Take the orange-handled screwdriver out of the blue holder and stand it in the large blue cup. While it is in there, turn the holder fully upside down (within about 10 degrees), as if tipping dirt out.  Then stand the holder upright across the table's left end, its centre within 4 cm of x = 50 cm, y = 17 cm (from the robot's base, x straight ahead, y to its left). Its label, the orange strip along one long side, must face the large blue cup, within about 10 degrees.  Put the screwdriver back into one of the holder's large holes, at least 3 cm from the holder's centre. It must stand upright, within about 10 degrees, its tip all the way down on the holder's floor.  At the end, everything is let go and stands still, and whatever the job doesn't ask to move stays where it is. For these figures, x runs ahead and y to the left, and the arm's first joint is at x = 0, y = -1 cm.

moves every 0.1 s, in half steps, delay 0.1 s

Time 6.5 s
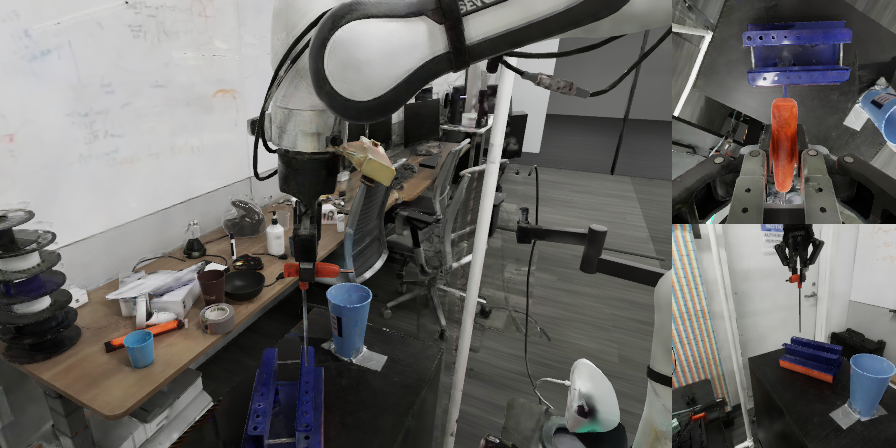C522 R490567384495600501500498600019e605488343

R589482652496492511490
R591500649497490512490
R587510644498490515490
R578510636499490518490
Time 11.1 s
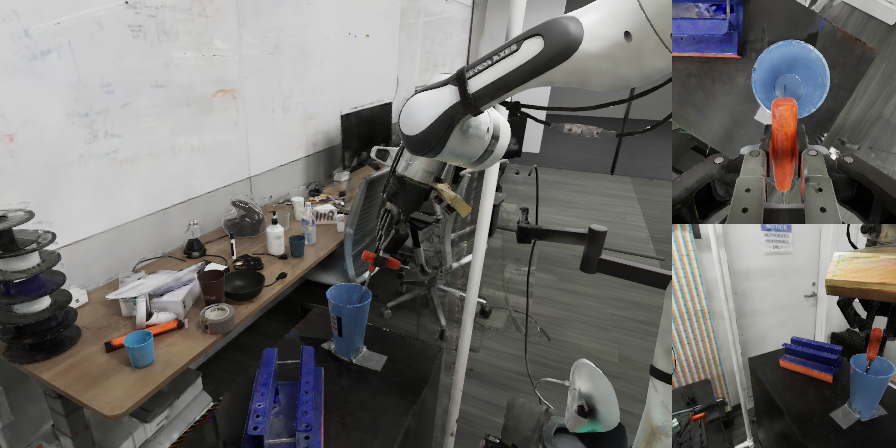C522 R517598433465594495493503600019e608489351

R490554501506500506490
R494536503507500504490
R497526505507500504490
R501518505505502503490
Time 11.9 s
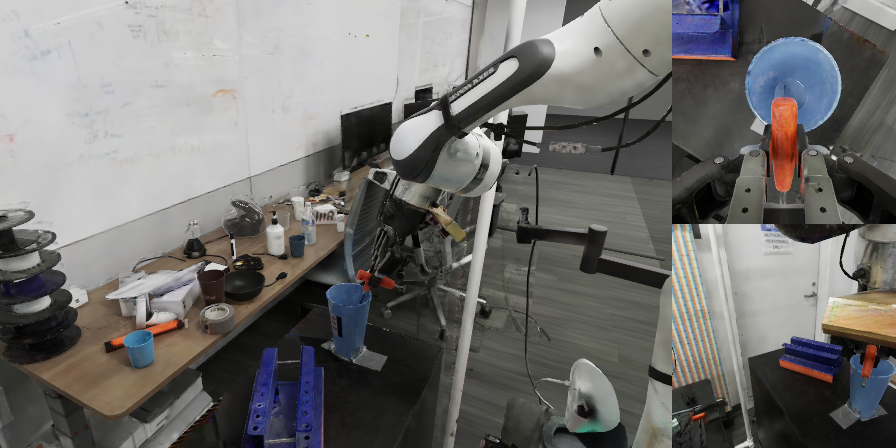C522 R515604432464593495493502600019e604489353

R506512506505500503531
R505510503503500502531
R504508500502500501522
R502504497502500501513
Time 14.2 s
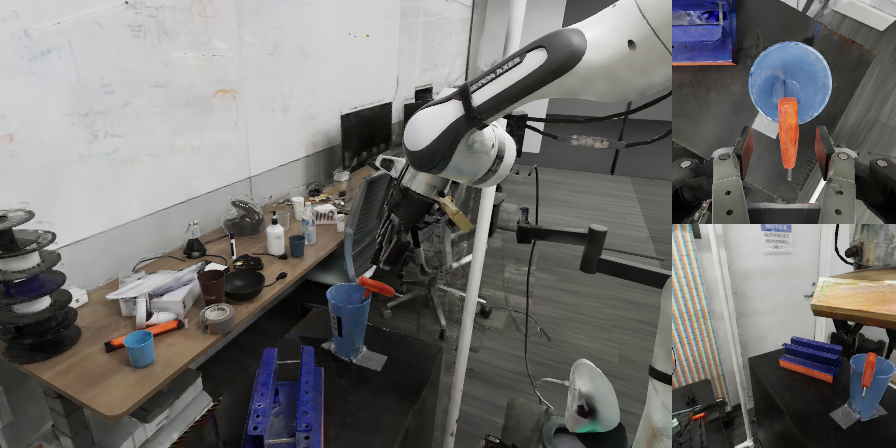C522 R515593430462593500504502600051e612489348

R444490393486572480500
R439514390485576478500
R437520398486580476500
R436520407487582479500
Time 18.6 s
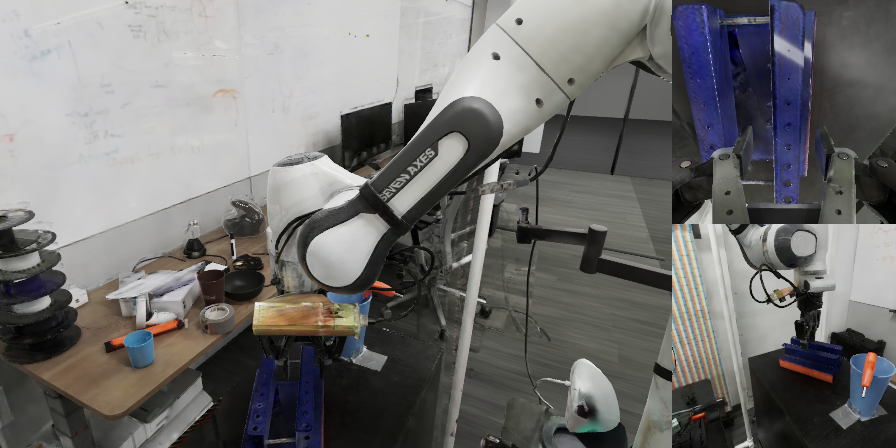C522 R485620386500600500600500503051e581492353

R503500499
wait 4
R497518501
R497536501
R497548501
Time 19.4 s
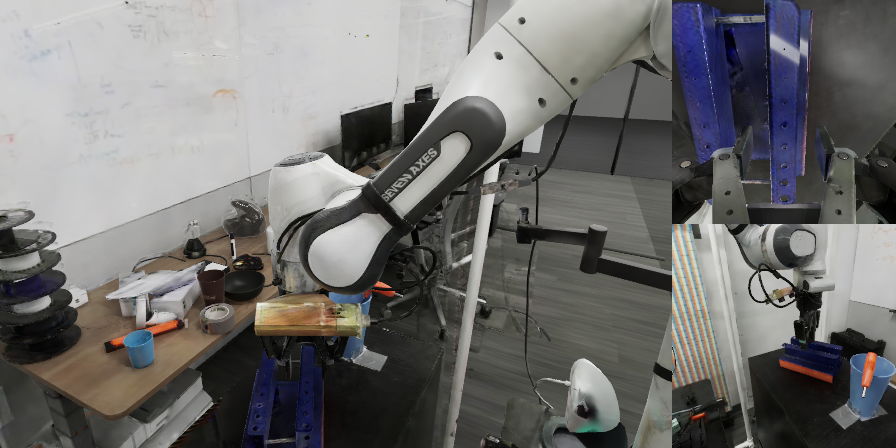C522 R486621386501600500600499504051e581492353

R492554502
R485550505
R483544506
R482534508
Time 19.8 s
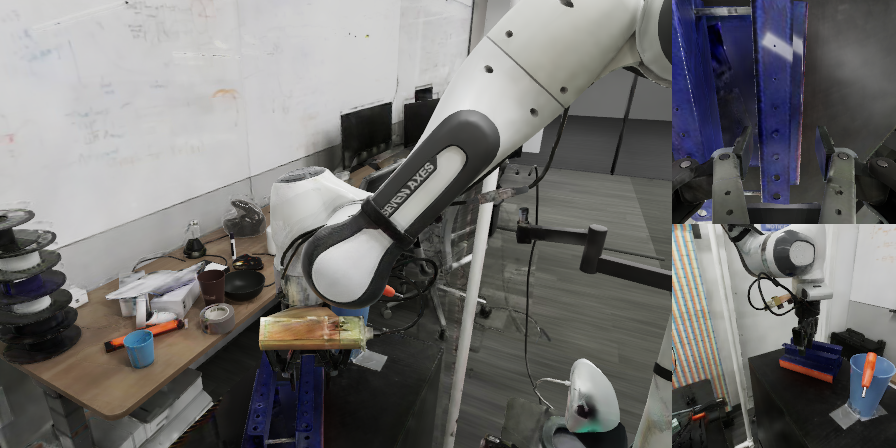C522 R487626385502600500600498504051e579493354

R482526508
R483520509
R483516509
R483514509
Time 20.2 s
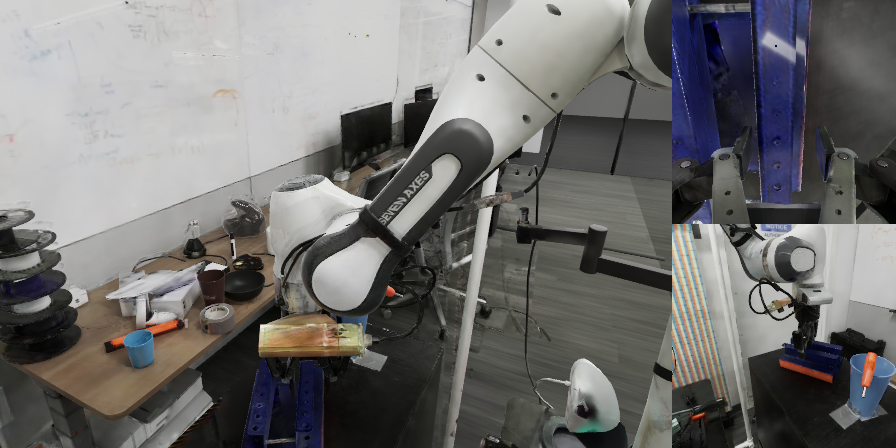C522 R487628385502600500600498504051e578494355

R484512507
R484512507500502504460
R487512506501502503460
R491510504499500502460
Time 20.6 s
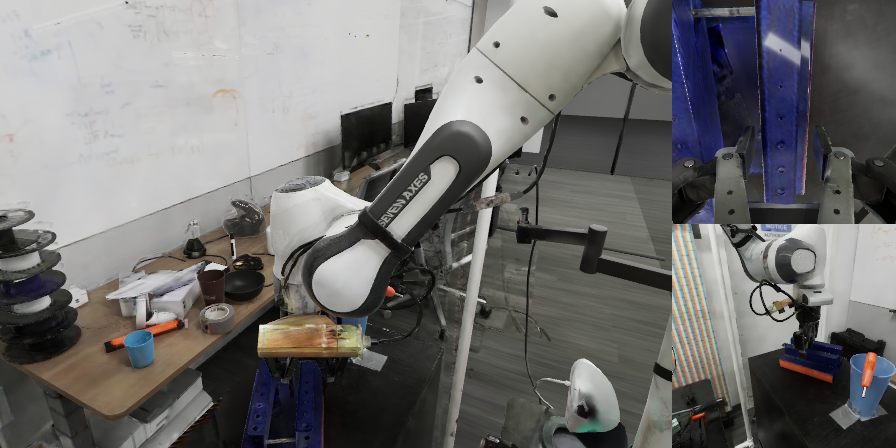C522 R486629386501600500600499504038e577494356

R492506502500500500463
R494500499500500500472
R496500500500500500474
R496500500500500500474
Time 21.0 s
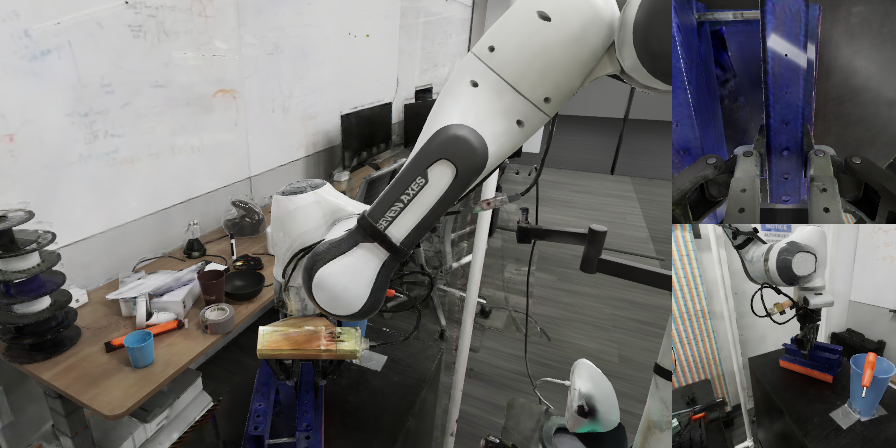C522 R486630386500600500600500503027e576494356

R496500500500500500474
R496500500
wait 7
R499474497
R499450497
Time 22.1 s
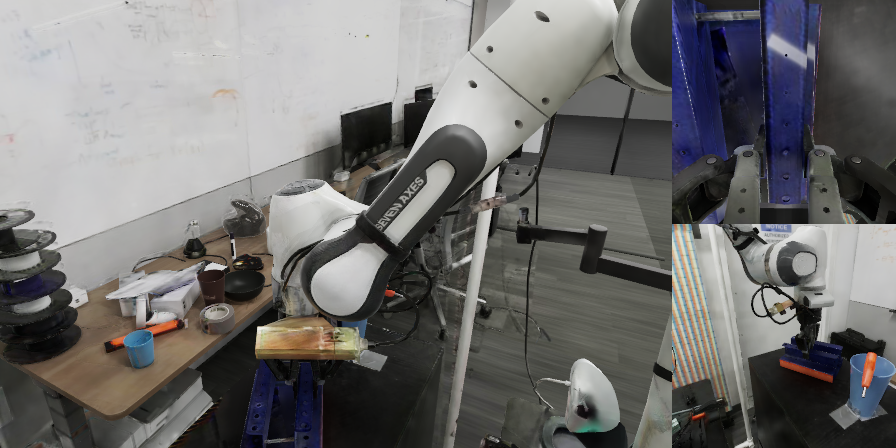C522 R485630386500600500600500503027e576494356

R495402493497500501490
R491356488495500501490
R485312475480496511490
R480286463466490522490
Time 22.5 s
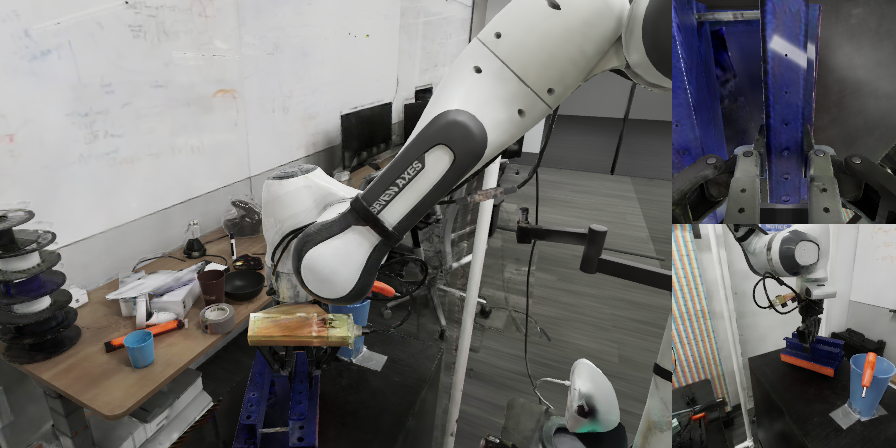C522 R482619385500600497600500502027e580493354

R479292453451486532490
R478308450443484538490
R476330449438482543490
R472344449436482546490
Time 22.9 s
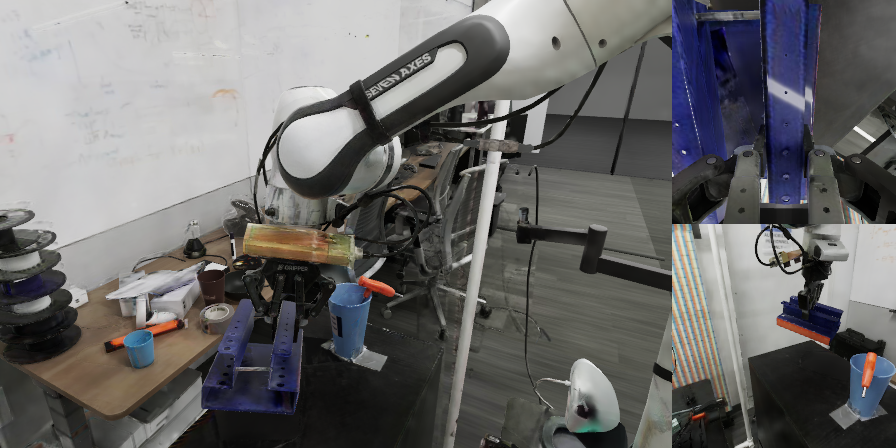C522 R477593379485595472599516504027e588490349

R463352448434482549490
R460352446435482552490
R454350448434484554490
R451350448435484555490
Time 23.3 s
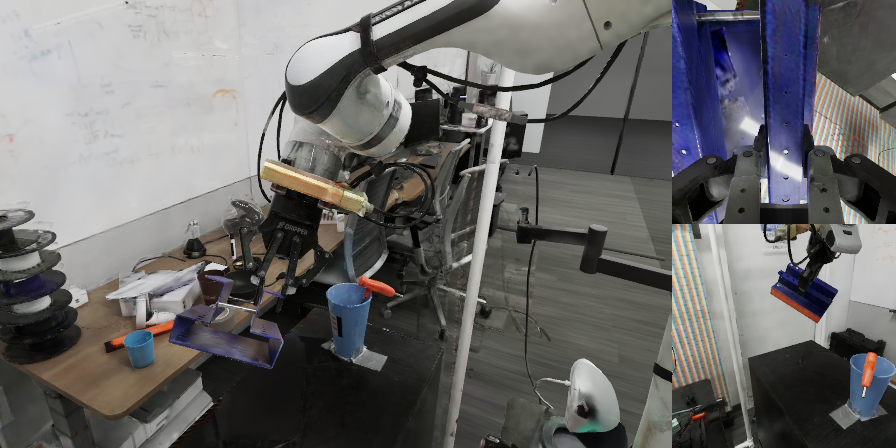C522 R472576372469576442592538501027e590490351

R447352453434486557490
R445354456436488558490
R446354461435490559490
R449352465434492561490
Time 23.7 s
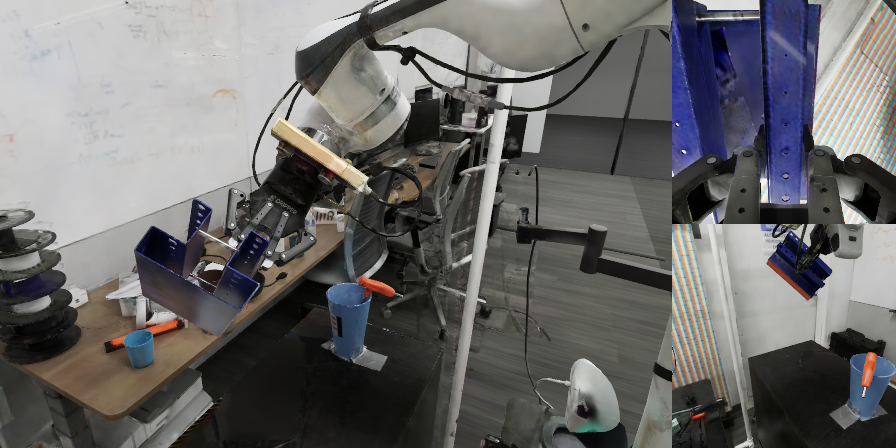C522 R465560365458545421581557489027e587491354

R452352472436494562490
R457350479436496562490
R460350488435498564490
R464348495435500564490
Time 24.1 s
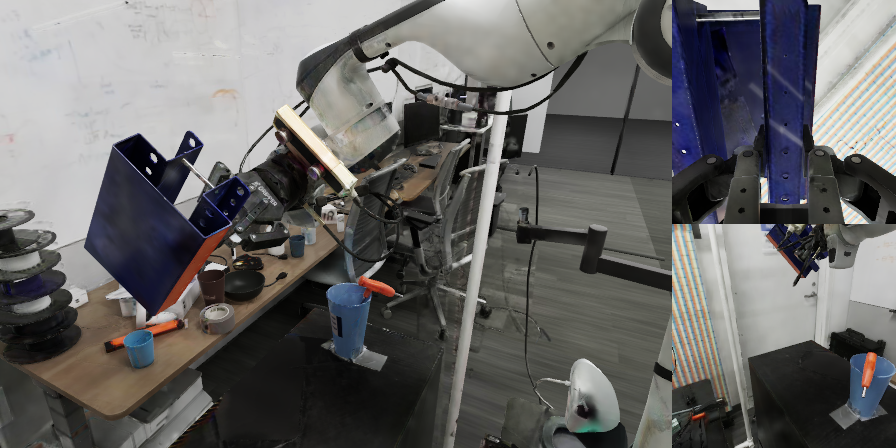C522 R457545360453507412566569470027e581493359

R469350505435504564490
R472350512435506564490
R477352519435508564490
R484352528435508564490
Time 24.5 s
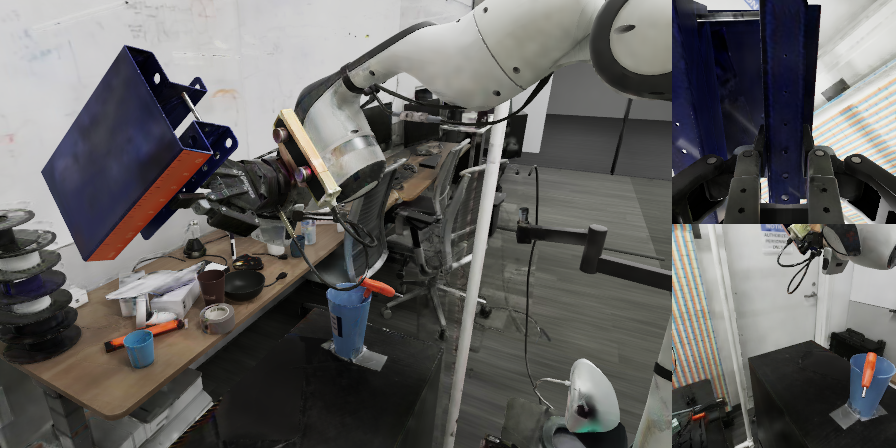C522 R451530360453467418547569445027e574497364

R490352541435510564490
R497354552435512564490
R504354568436514562490
R513356577434516561490
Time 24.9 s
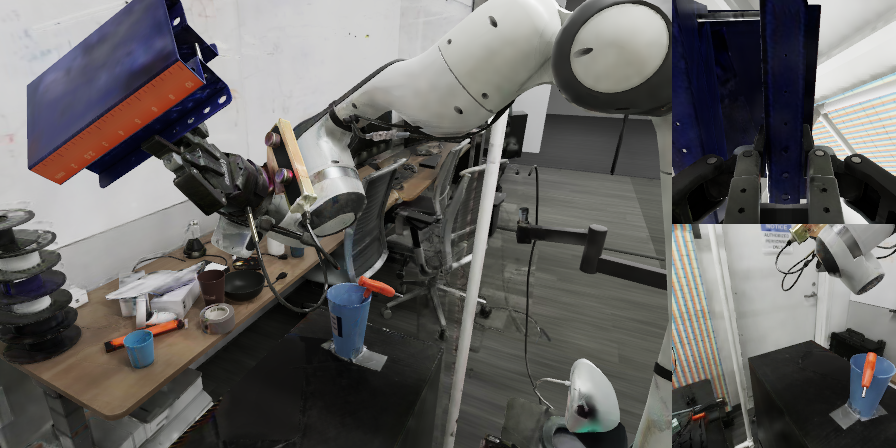C522 R447514364462432437529556423027e567501367

R524358593435518559490
R532360604433520558490
R542364615435518555490
R548370621437518551490
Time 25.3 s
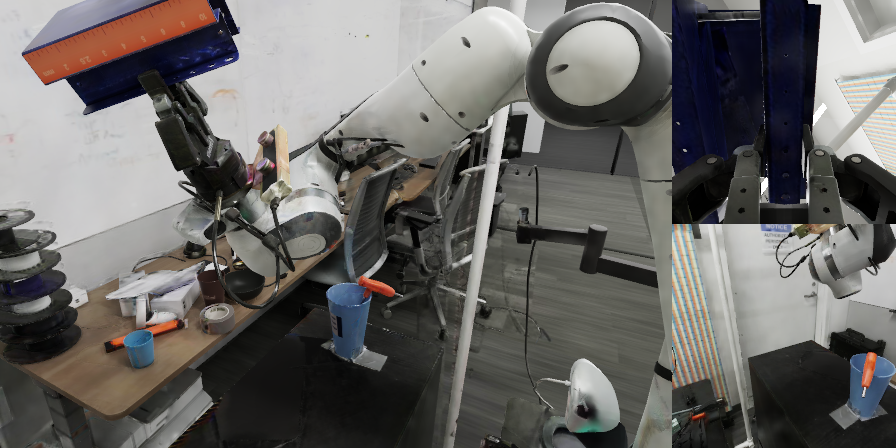C522 R448499376477409466510532406027e562505369

R549386610449514544490
R550400597458512536490
R544420575471510529490e517502531
R542432559479510525490e521502535
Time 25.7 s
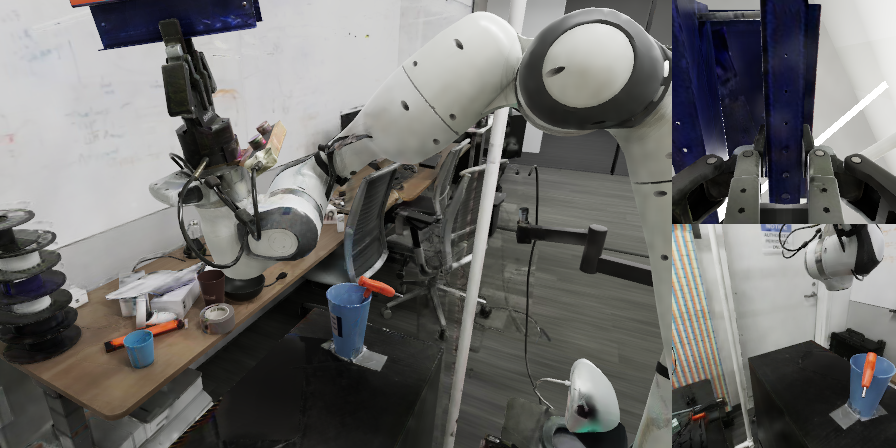C522 R451489389489401489502511401027e561506371

R538444546483508520490
R532452537488510516490
R526458522492510514490
R523460511496510511490e515498514
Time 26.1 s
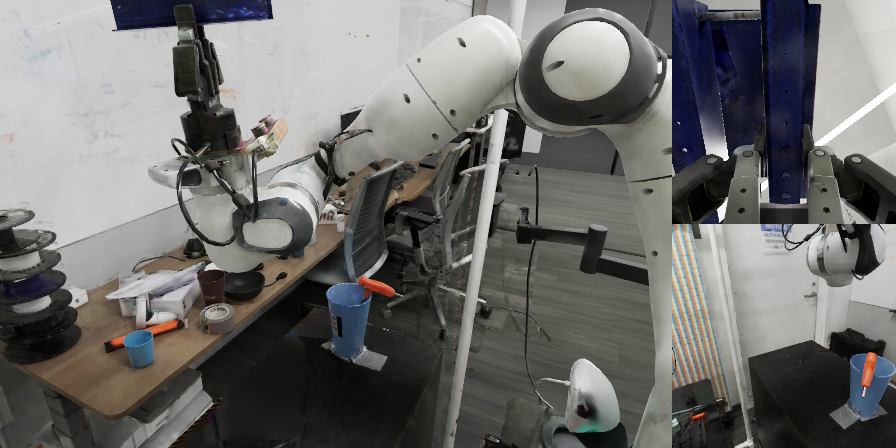C522 R453486395494400495502505400027e562507375

R522460506496508511490e515496511
R522462506497510510490
R520462502499510509490
R519462499502510508490
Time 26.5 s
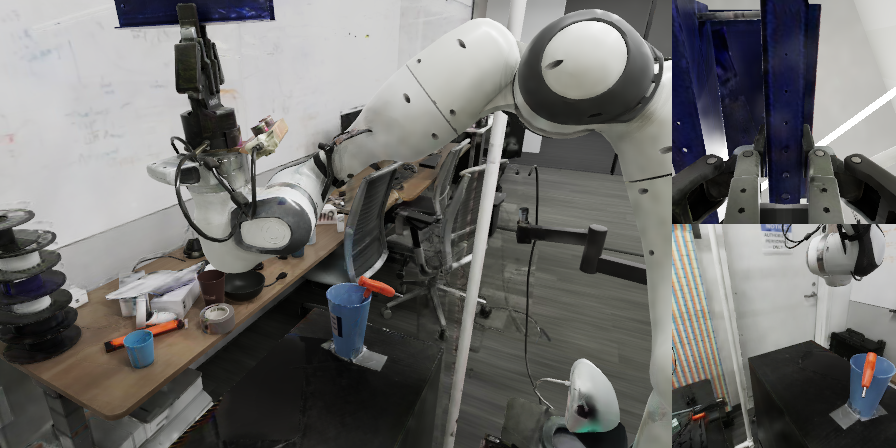C522 R453485396495400498501502400027e563508376

R517466498503506506490
R514476496502504504490
R510488494
R506496494
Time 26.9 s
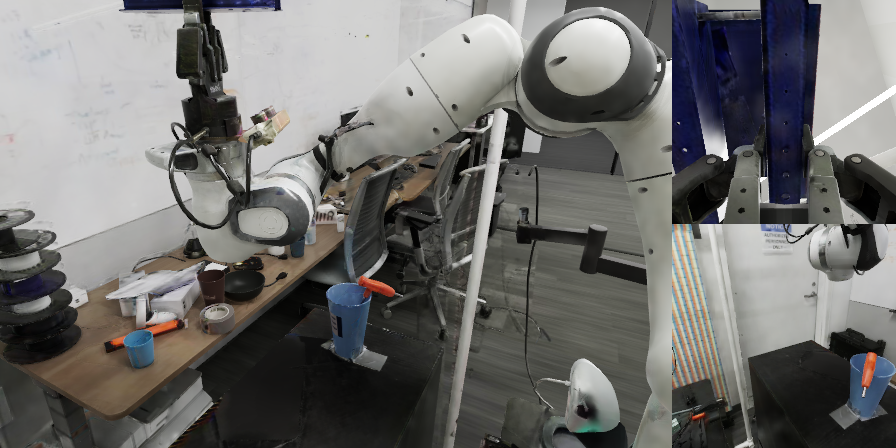C522 R455481396499400498498502400027e563507376

R502500492
R501502494
R500504496
R502504497
R502504497
hold
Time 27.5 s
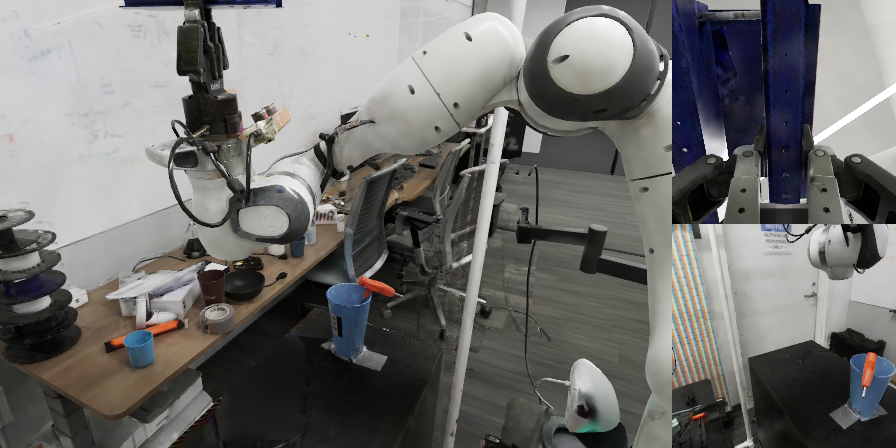C522 R455481396499400497498503400027e564507376

hold
hold
hold
hold
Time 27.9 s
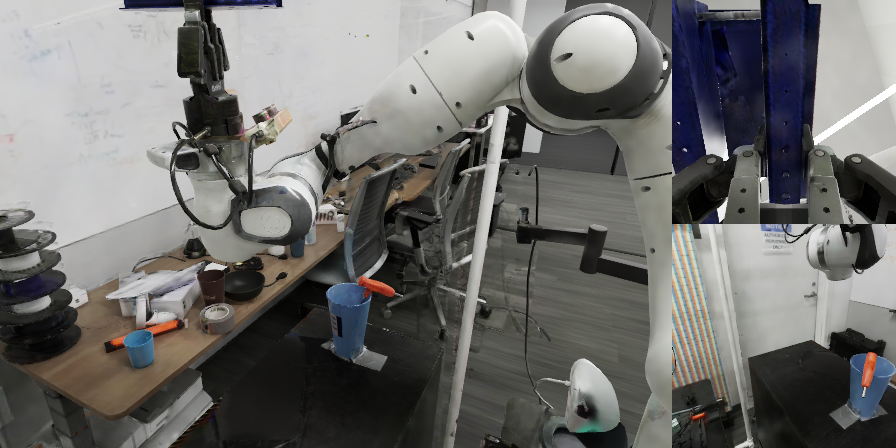C522 R455481395498400497498503400027e564507376

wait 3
R492512479509502496490
R485526459517504491490
R474550422533506482490
R466566396546510476490e503496495
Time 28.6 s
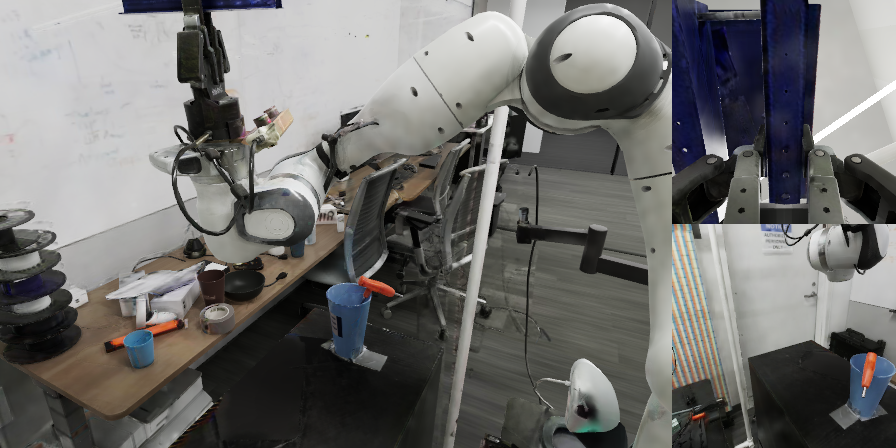C522 R455484391495401490497510401027e564506376

R462580383558512472490e509490489
R461586380565514468490
R468588389569514469490
R476588395572514468490
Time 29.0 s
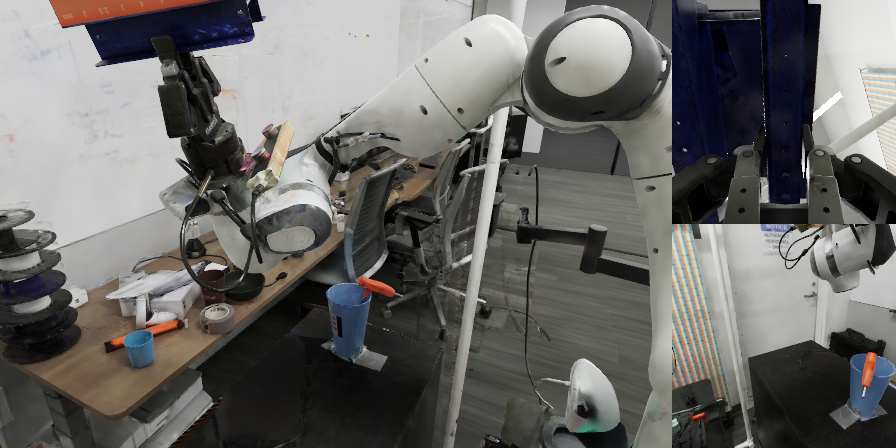C522 R450498375479410461495541409027e566505375

R484586405573512471490
R491586413573512471490
R496584424572512472490
R501586431572510472490
